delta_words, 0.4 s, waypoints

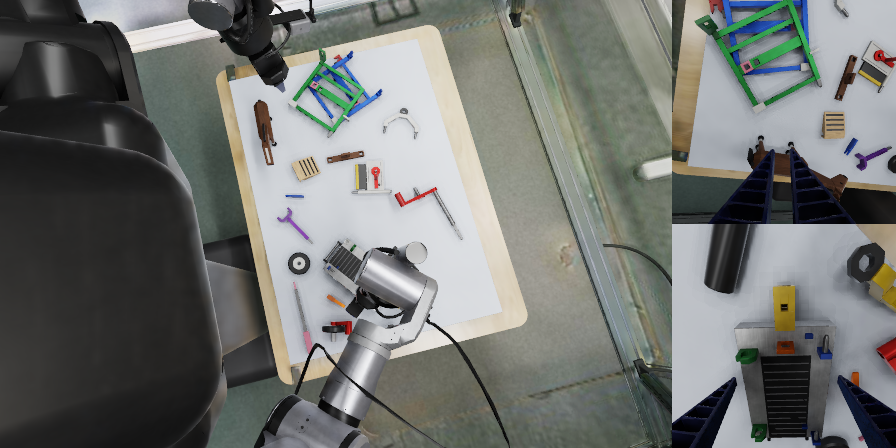R 81 961 29, 0 100 0, -62 0 -78, 102. L -117 841 442, 27 96 -7, 49 -20 -85, 17. Camera 995, 0 99 17, 100 0 0

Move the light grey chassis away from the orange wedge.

R left 1 down 12 away 1 tipaway 0 open 1 L right 0 close 1
